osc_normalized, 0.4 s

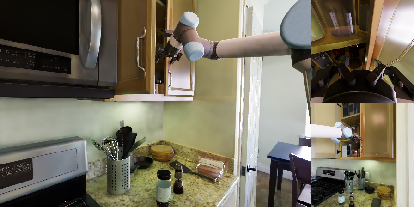R 712 -109 702, 81 -40 -42, -44 -90 0, 85. Camera 135 583 494, 68 -73 -4, -73 -68 2

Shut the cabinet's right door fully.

[0.023, 0.001, 0.003, -0.001, -0.001, 0.003, -1.00]
